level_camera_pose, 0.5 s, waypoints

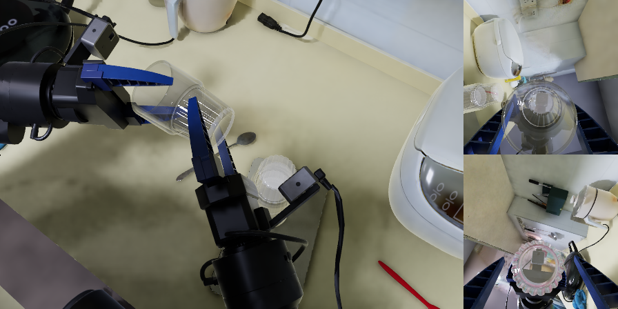R -34 413 252, -29 -20 94, 20 94 26, 101. L -80 411 286, 99 -9 -9, -10 -99 -14, 79. Camera 717, 0 89 45, 100 0 0
R492603313471480594520594526101 L480603321599491491490401486079

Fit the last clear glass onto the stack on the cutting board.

R491603314471480594521594526028 L480603321599492491490401486038
